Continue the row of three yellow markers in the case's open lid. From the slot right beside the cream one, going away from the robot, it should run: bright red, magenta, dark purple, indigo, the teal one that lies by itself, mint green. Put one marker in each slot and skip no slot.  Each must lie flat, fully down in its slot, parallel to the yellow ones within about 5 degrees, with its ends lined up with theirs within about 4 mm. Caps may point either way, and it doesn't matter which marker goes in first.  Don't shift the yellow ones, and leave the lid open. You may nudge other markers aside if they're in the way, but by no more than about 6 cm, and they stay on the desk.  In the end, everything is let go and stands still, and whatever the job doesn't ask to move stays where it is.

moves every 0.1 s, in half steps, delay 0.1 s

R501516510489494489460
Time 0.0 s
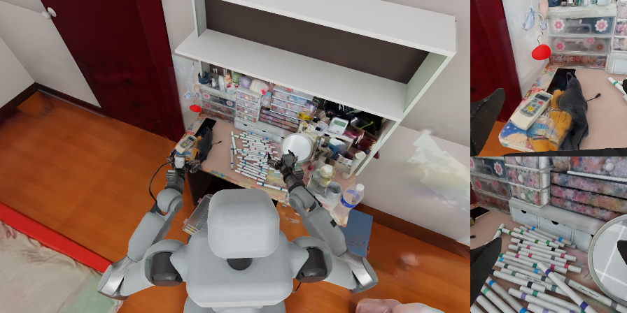C556 R556762434483527595598501517101e622769296 L448757431509523597600500491101e396775286

R502534520476490478460
R507532528471486471460e571406594
R502530526471482469477e603336609
R514528525471480465489
R510530521469478467500
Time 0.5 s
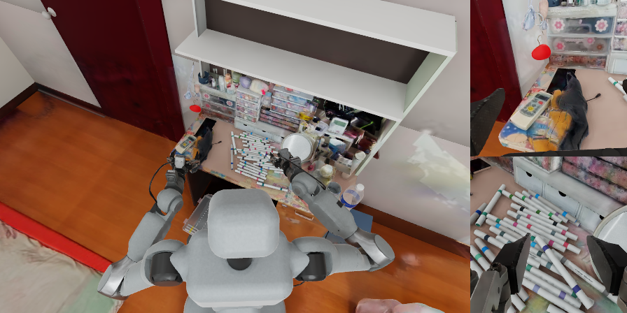C556 R554772438479555581593486534052e633749313 L448757431509523597600500491101e396775286

R512528523469478469500
R514532521467474467500e507292594
R526538522460470464500e483270596
R540542522456468460500e453236603
R553546527452464458500e428240607
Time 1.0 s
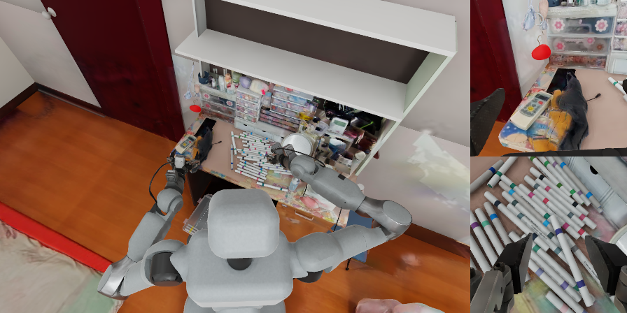C556 R545780439472575560579482559051e633711335 L448757431509523597600500491101e396775286

R573546533452462454500e404250607
R596546541456466454500e393288598
R603542549464472459500e388338587
R587528550483490473500e421412554
R545530532497502488500
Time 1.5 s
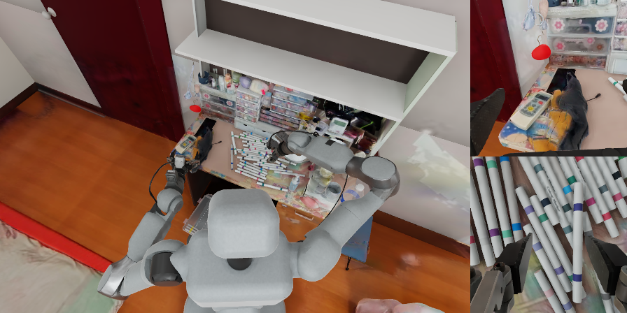C556 R554790445481592533559484579051e620684351 L448757431509523597600500491101e396775286

R514524505
R502510500
hold
hold
R500508504500500500467
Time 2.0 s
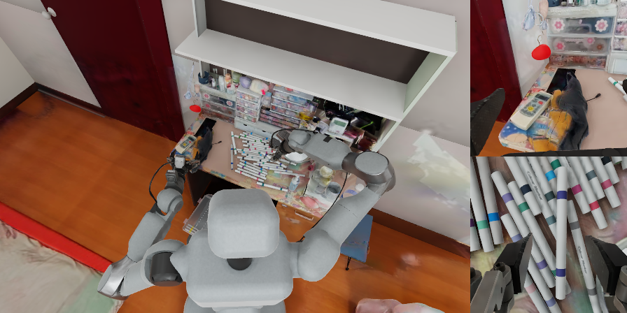C556 R556793446482593532560484578047e616682354 L448757431509523597600500491101e396775286

R501514506500500500467
R502518504500500500476
R505518506500500500492e471474515
R505520506e463468517
R513516507
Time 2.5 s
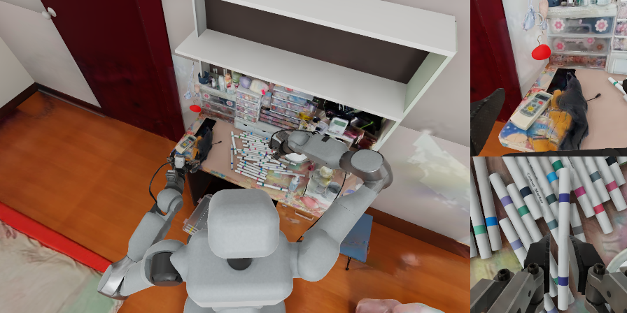C556 R555797447481593532560485579019e614681356 L448757431509523597600500491101e396775286

R511516507
R505518508
R503520506e473486517
R505520506e469482517
R510516503
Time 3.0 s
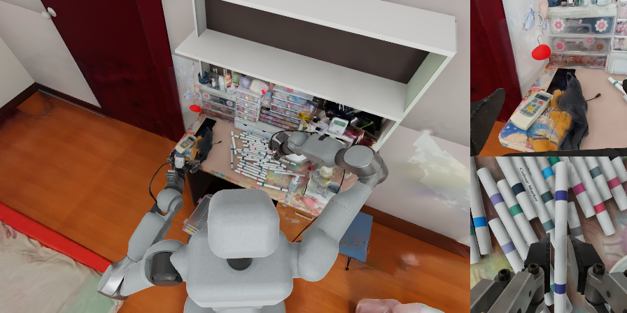C556 R556801448481593532560485579019e609679359 L448757431509523597600500491101e396775286

R510516503
R502512502500502500500
R502514500e483492510
R502514500e479490510
R506512501
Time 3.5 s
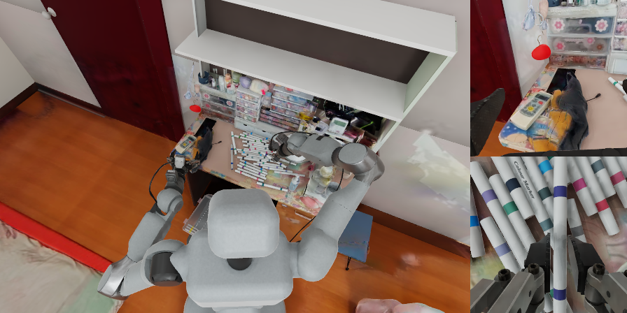C556 R556805449481593532560485578019e606678361 L448757431509523597600500491101e396775286

R506504501500500498482
R502500500500500500482
R502500500500500500489
R502502500500500500489e492494503
R502502498500500500489e492494503
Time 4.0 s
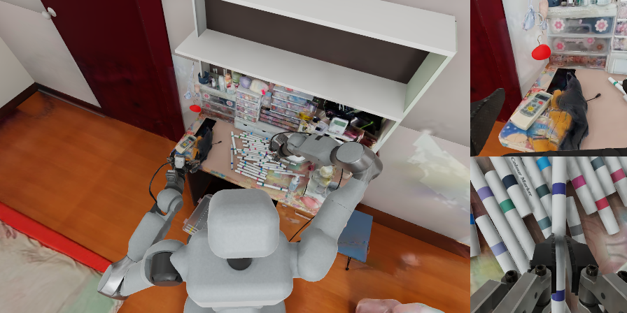C556 R557805449482593533561484578012e604677362 L448757431509523597600500491101e396775286

hold
hold
hold
R500480498
R500462498
R473440486
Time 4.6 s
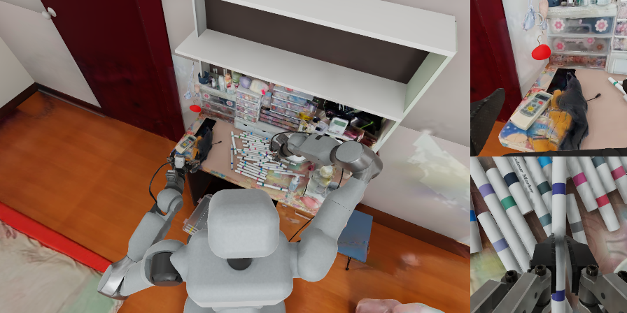C556 R557801448483593532561484578012e603673360 L448757431509523597600500491101e396775286

R449432469500500502490
R410452442498496502490
R389476430498496502490e468460497
R375496413496494502490e454466506
R379500413496492502490
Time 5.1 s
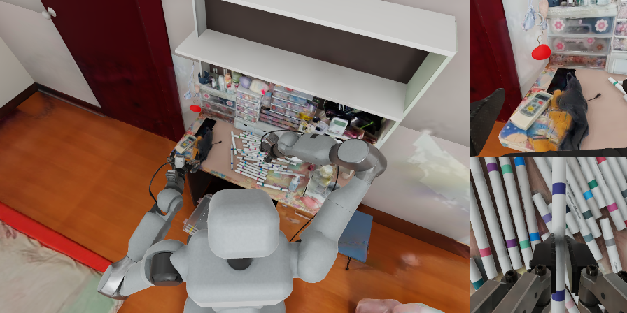C556 R535793433481593530560487579012e598666359 L448757431509523597600500491101e396775286

R380500415496492504490
R380500415496492504490
R380500415496494502490e437480518
R379502413496494502490e430484521
R382510415496492502490
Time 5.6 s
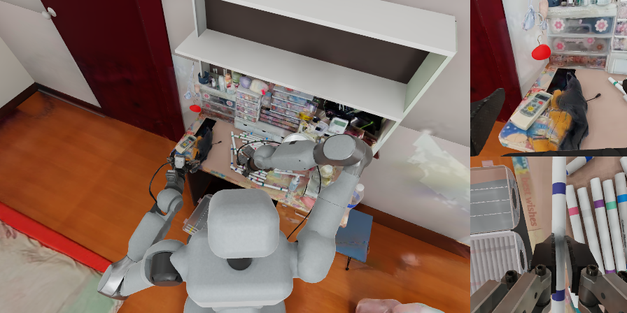C556 R509794414478594527558490581012e587663363 L448757431509523597600500491101e396775286

R382518417496492504490
R386540418494492505490
R390552420494494503490e445566553
R407578430494494503490e456598562
R409594434495494507490
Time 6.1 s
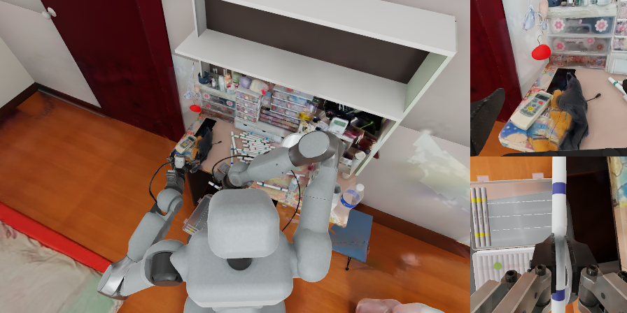C556 R483804396475594522553494584012e572674372 L448757431509523597600500491101e396775286

R433616452494496505490
R446624463496496502490e478654544
R464634475496498500490e499676536
R461636468492500505490
R468624479494500505490
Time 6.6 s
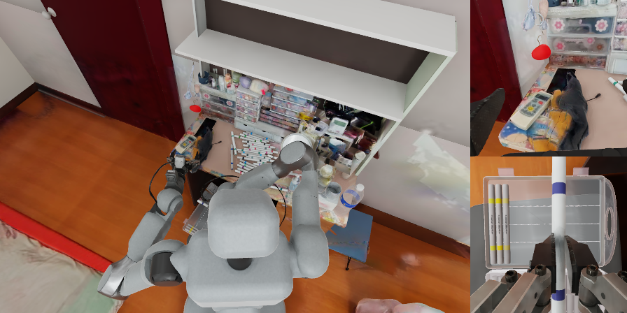C556 R470835386471594518550498587012e565706382 L448757431509523597600500491101e396775286

R481616486e499636494
R494600497e519628486
R493584495
R492556501
R496540504e509554485
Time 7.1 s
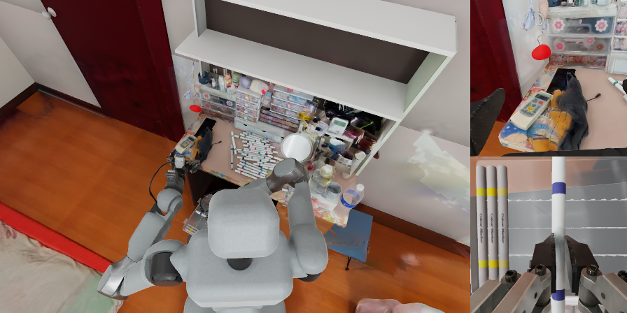C556 R467857384470594517550500587012e563730380 L448757431509523597600500491101e396775286

R498522502e515540489
R498508502
R495498507
R499498506
R498498504
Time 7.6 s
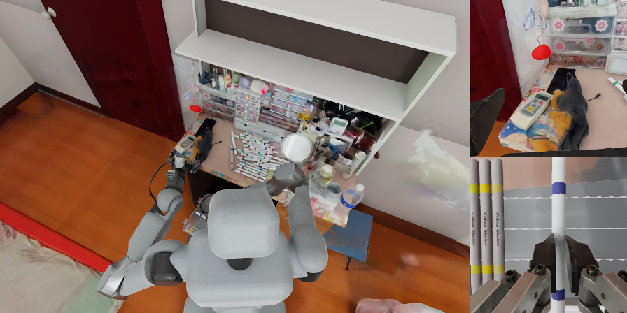C556 R467860384471594517550500587012e564735379 L448757431509523597600500491101e396775286

hold
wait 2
R490512497
R479522492500498500490
R477534488
R483540490500496500490e494550482
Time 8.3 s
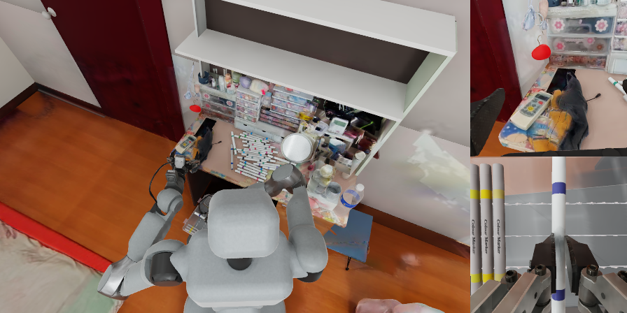C556 R463863383470594517549500587012e562738378 L448757431509523597600500491101e396775286

R495538494e506550481
R499530494
R500516500
R500508500
R498504496498500500514e507516493
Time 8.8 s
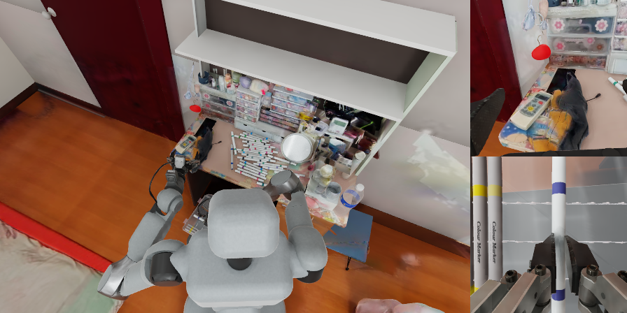C556 R463869383470594517549500587012e561745375 L448757431509523597600500491101e396775286

R498502496e509516491
hold
R502502498500500500494
R502502498500498500491
R502502498500498500492
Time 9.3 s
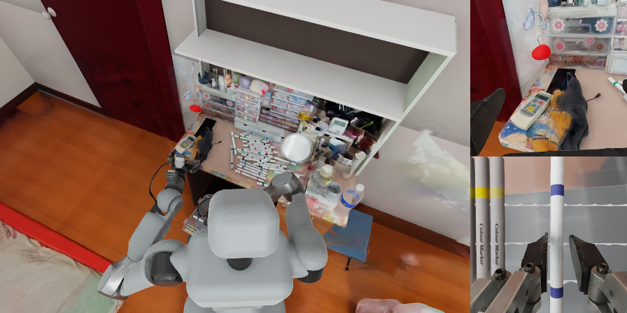C556 R462869383470594516548500588017e562747375 L448757431509523597600500491101e396775286

hold
hold
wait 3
R500476500
R500450498
R500406504500500502517
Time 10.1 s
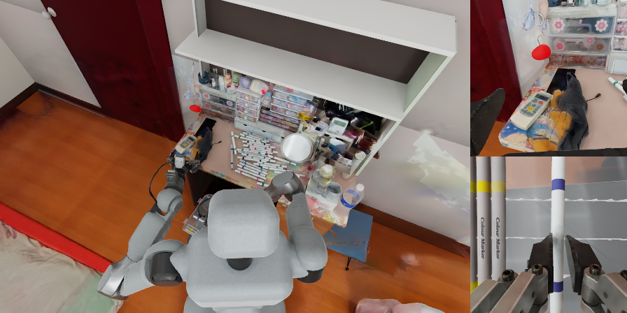C556 R464866382471594516548500588015e565743376 L448757431509523597600500491101e396775286

R505380506500498502517
R521362512502496502513
R533358513502494502500
R546358516502492502500
R550358517502492502500
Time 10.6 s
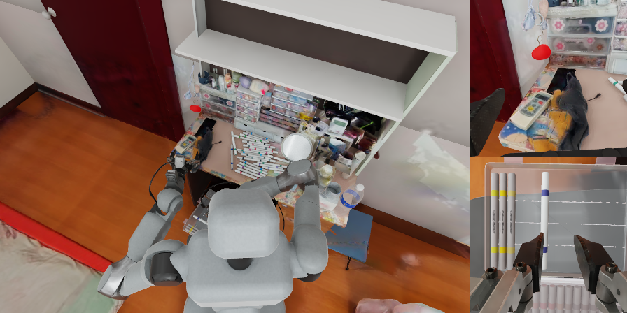C556 R472835385471594515545500589031e578724378 L448757431509523597600500491101e396775286

R556362519500492502500e571372489
R560366520502490504500e570366477
R581380531504490500500
R597394529502492500500
R610414536502494500500
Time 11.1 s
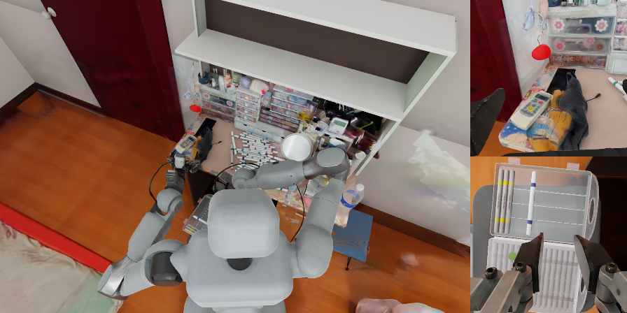C556 R490805390468594512539501592031e598698371 L448757431509523597600500491101e396775286

R622430541504492500500e577390418
R634454542502494498500e578426414
R641470543502494498500
R641488543500496500500
R639494545500498500500
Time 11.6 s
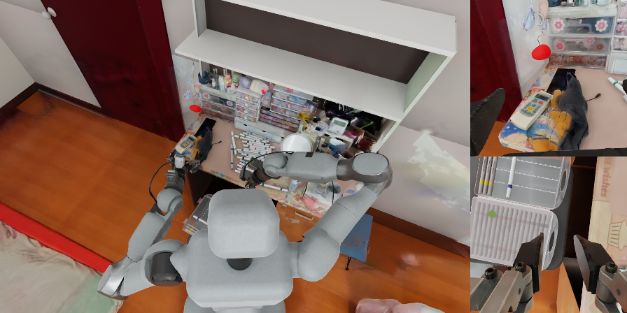C556 R523794399468594510531501595031e618682352 L448757431509523597600500491101e396775286

R631500544500498500500e539478440
R621502543502498500500e526476453
R602516537
R579528529502500500500
R546532516
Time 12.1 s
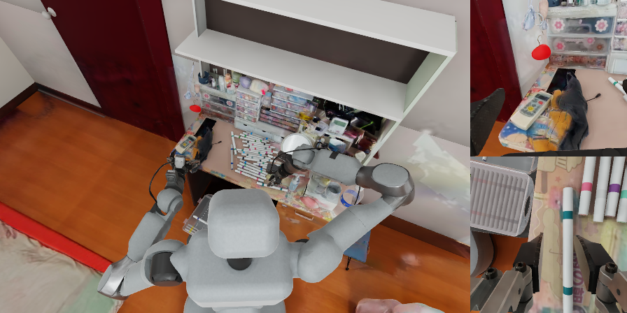C556 R549797407467594510527500596031e626680341 L448757431509523597600500491101e396775286

R525534508e491498511
R506520501e489492511
R504508502
R501496506
R498496504
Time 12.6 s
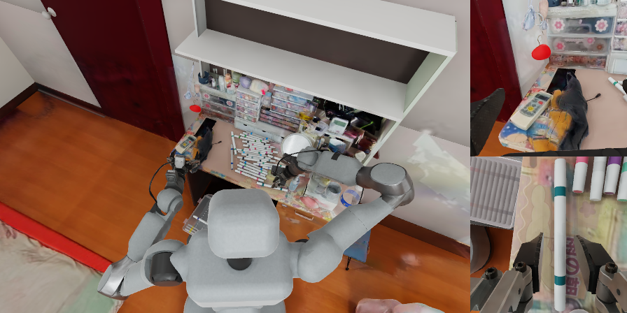C556 R553802408467594510528500596031e626681342 L448757431509523597600500491101e396775286

R498496504
R498498502
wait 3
R498506502500500500486
R498514502500500500486
R498518502498500500490
R498518500
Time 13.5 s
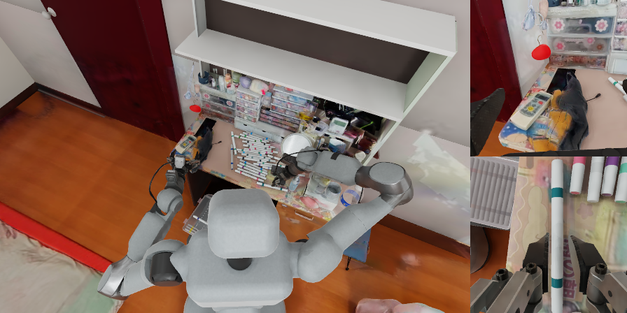C556 R553804408467594509528500596019e625681343 L448757431509523597600500491101e396775286

R498516502e487496513
R498516500e487494513
R504514500
R502514500
R502516498
